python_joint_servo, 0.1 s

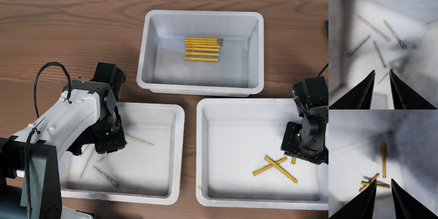R joints 12 84 44 -46 3 27, 233 -209 61, 8 -3 -100, -27 -96 1, 29. L joints -7 91 49 -51 -4 -114, 233 234 60, -5 7 -100, 95 31 -3, 30. Camera -5 10 873, 37 12 -92, 8 -99 -10
right.servo_j([0.212, 1.463, 0.769, -0.803, 0.045, 0.464])
right.gripper.move(0.029)
left.servo_j([-0.130, 1.593, 0.851, -0.885, -0.067, -1.993])
left.gripper.move(0.030)

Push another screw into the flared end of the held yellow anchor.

right.servo_j([0.214, 1.471, 0.761, -0.785, 0.044, 0.457])
right.gripper.move(0.023)
left.servo_j([-0.128, 1.598, 0.839, -0.871, -0.065, -1.991])
